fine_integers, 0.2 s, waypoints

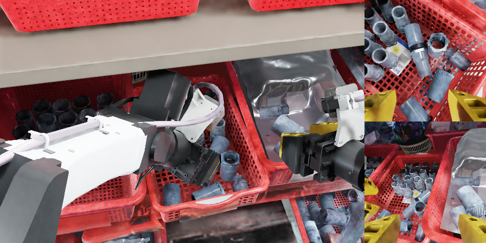R 330 -211 210, 86 35 -37, 30 -93 -20, 55. L 377 -49 135, 40 -46 -79, -76 -65 -1, 49. Camera -76 50 738, 66 -12 -74, -17 -98 0
33024,-21140,20979,-23433,-2056,-15325,5460,37730,-4873,13548,24982,-11470,8567,4908

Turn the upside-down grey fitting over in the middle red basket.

32616,-19538,19421,-22294,1132,-13894,5448,39303,-6819,12055,23685,-13253,8234,4856
